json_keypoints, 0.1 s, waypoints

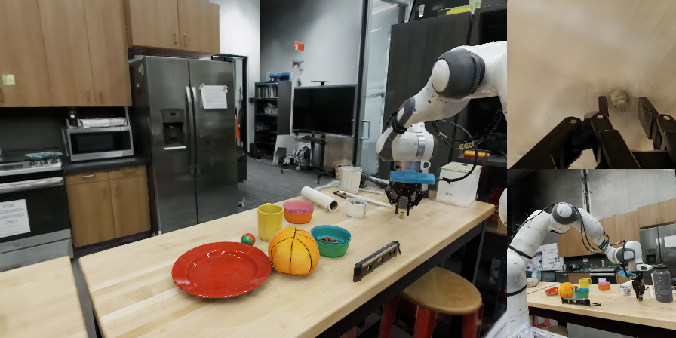R 484 -439 27, -2 0 -100, 86 51 -1, 34. Camera -27 660 459, 77 -59 -24, -60 -80 0
{"arm": {"points": [486.0, -438.6, 146.8, 460.8, -452.6, 27.2, 507.3, -425.1, 26.4]}}

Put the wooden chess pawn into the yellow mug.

{"arm": {"points": [482.8, -435.8, 142.9, 459.8, -449.4, 22.9, 505.9, -422.0, 22.9]}}
